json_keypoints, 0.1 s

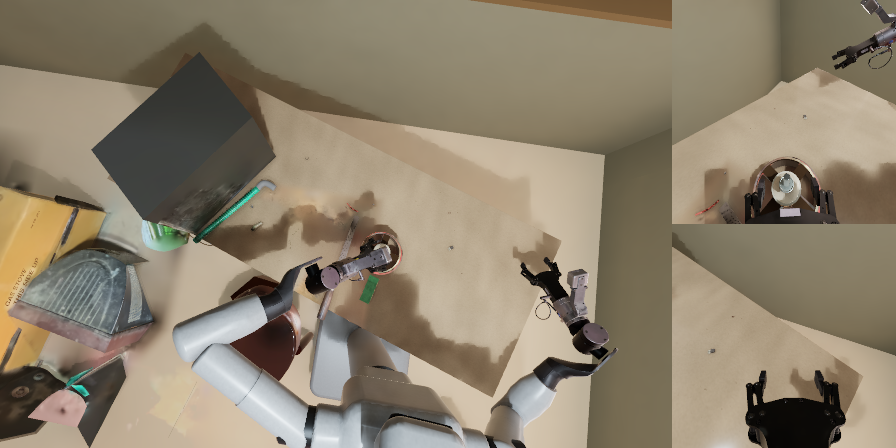R 465 -442 139, 76 29 -58, 37 -93 3, 71. L 422 65 179, 40 -65 -64, -85 -53 0, 68. Camera 367 196 1224, 12 2 -99, 15 -99 0
{"right": {"points": [374.1, -476.5, 209.3, 448.6, -400.0, 138.3, 482.1, -484.2, 140.6]}, "left": {"points": [373.5, 143.7, 255.9, 384.5, 42.2, 179.0, 459.3, 88.7, 178.7]}}

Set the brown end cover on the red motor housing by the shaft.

{"left": {"points": [358.1, 170.5, 299.0, 368.8, 68.3, 222.1, 445.6, 116.4, 222.4]}}
